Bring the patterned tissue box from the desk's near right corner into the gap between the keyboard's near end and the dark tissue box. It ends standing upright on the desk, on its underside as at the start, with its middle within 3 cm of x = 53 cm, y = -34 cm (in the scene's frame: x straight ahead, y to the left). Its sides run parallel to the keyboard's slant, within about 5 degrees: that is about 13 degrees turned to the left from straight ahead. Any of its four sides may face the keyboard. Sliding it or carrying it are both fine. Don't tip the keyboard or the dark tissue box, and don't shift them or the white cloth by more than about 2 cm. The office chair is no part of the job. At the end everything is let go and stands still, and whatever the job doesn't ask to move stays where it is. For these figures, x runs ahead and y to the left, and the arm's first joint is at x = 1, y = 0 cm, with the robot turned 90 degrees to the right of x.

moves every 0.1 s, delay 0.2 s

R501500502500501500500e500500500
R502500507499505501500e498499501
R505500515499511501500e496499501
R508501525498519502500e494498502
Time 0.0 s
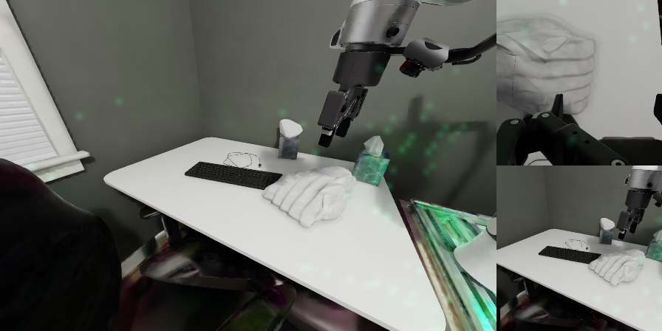C526 R547531336495599511427504432088e654428280

R512501535497527502500e491497503
R516502545497533503500e488496505
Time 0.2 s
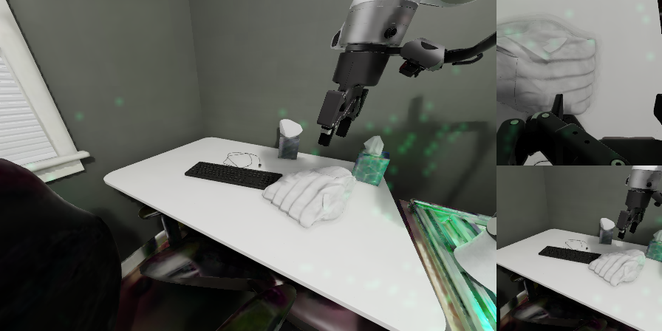C526 R548531338495599510422502437088e654428280

R521502553497539503500e486495506
R525502560497544503500e485495508
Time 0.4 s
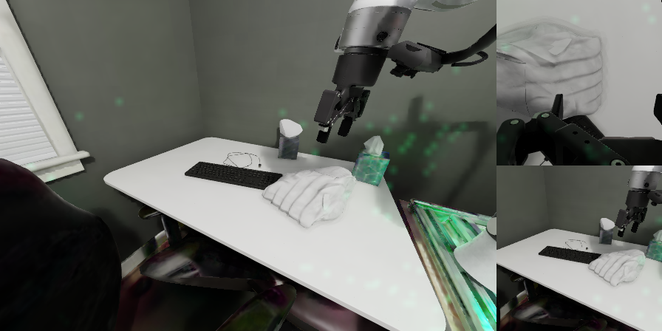C526 R551532343495600508414500450088e653428281

R530502565496549503500e484494510
R536502568496553503500e483494512
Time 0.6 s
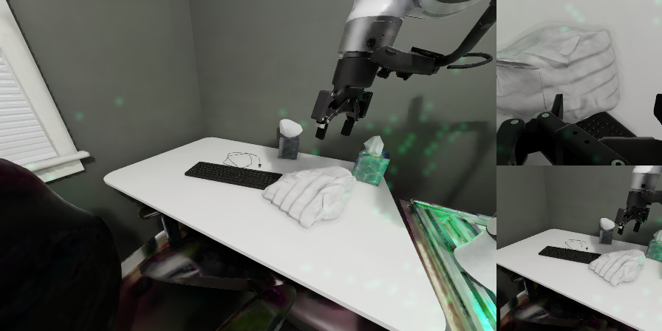C526 R555533351495600507405497469088e651427281

R544503571496557503500e483494513
R551505571496560503500e483494514
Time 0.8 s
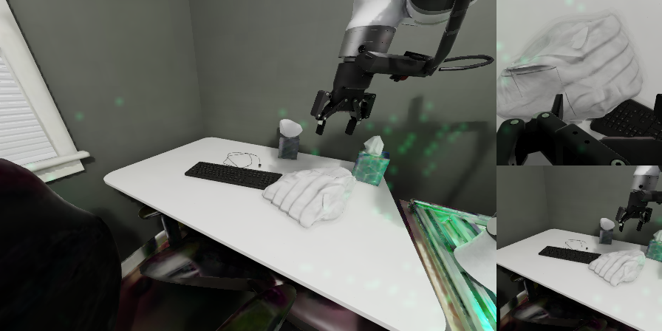C526 R561533360495600505400495496088e650426282

R559506570497562503500e485495515
R566507567497563502500e486495515
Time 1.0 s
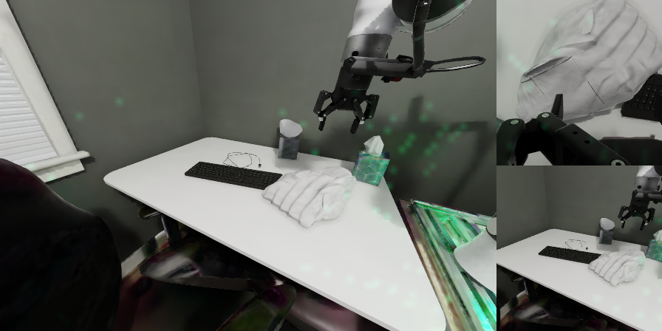C526 R569534370494600504404493526088e648426284

R573508563497563501500e487495516
R578508557496563501500e488496516
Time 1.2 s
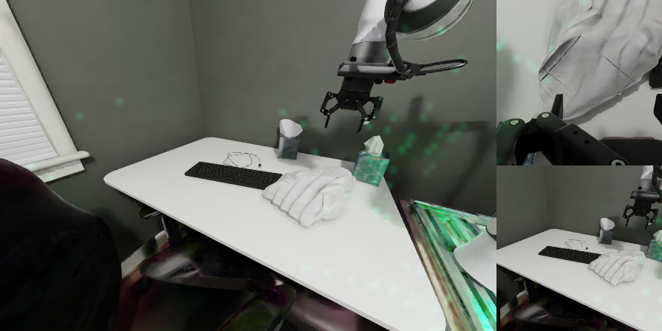C526 R579535380494600504417493555088e646425285

R582509551497563501500e490496517
R585509545497562500500e491497516
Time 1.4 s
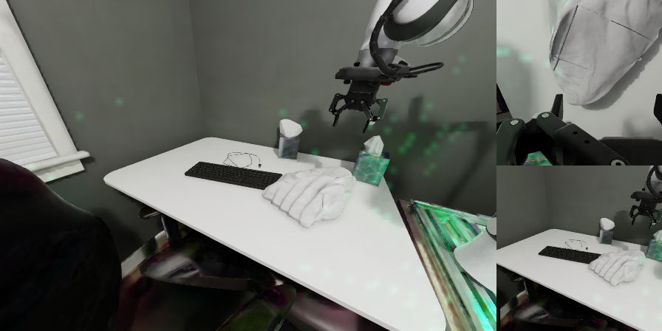C526 R591537388494600503439494579088e645425287

R586510538497559499500e493497516
R584509531497556499500e494498515
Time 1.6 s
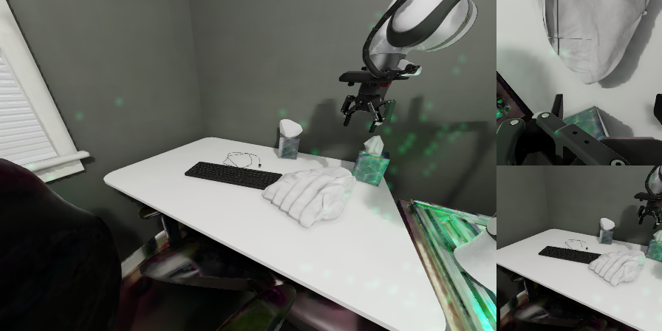C526 R604538394494600503468495595088e644424288

R581509524498553499500e495498514
R577508518498549499500e496498513
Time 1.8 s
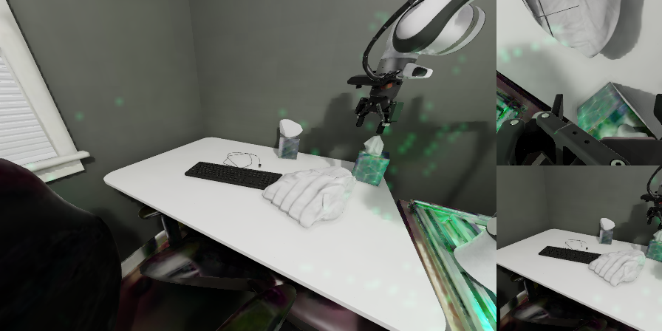C526 R617540398494600502497497600088e644424290

R570507513498544498500e497499511
R562506509498538498500e498499510
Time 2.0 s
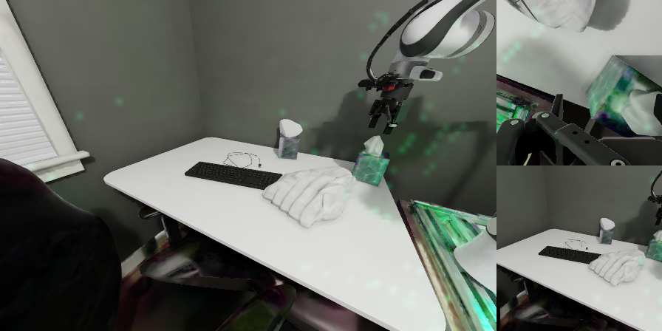C526 R629542400494600502523499597088e644424291

R552505507499532498500e498499509
R541503506500525498500e498499508
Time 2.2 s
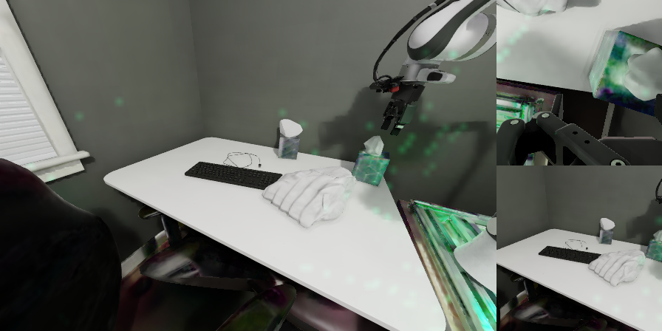C526 R639543401495600502543501590088e643424292

R529501505500518497500e499499506
R517500505500511498500e499500505
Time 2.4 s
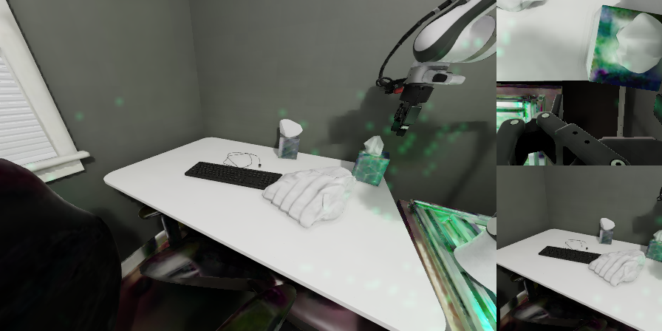C526 R646544401495600502555501584088e643424293

R509499506500506498500
R506498506501503498500
